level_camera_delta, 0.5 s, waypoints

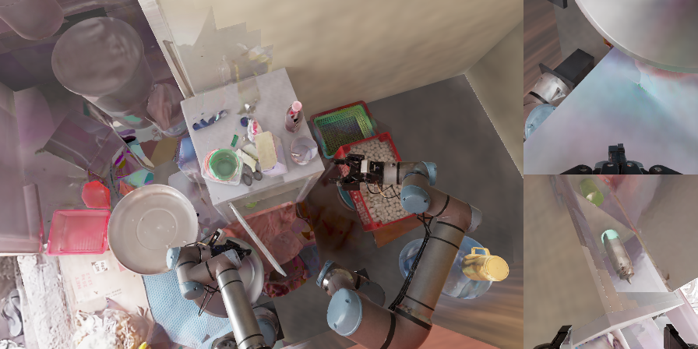R 251 1063 304, -90 41 16, -32 -37 -87, 86. L -52 1317 32, 86 51 8, -39 52 76, 1. Camera 1705, 0 96 26, 100 0 0

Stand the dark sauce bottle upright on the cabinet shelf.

R443402637540496498501 L500500500500500500499
